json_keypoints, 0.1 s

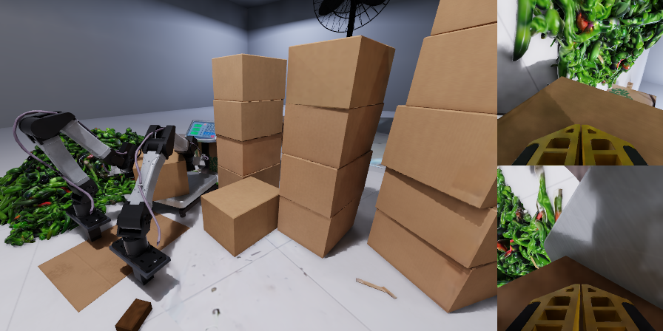R 510 158 157, 37 60 -71, -39 -60 -70, 0. L 293 309 187, 58 63 -52, 31 43 85, 0. Camera -238 -755 615, 78 50 -36, 54 -84 0
{"right": {"points": [465.5, 86.3, 242.3, 514.2, 163.7, 164.0, 506.5, 151.8, 149.9]}, "left": {"points": [224.3, 233.8, 250.0, 296.5, 313.4, 195.7, 290.4, 304.8, 178.7]}}

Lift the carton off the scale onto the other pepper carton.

{"right": {"points": [434.6, 98.1, 261.9, 483.2, 177.2, 185.3, 475.2, 165.7, 171.0]}, "left": {"points": [238.2, 220.7, 270.0, 313.4, 298.3, 216.9, 307.4, 289.8, 199.8]}}
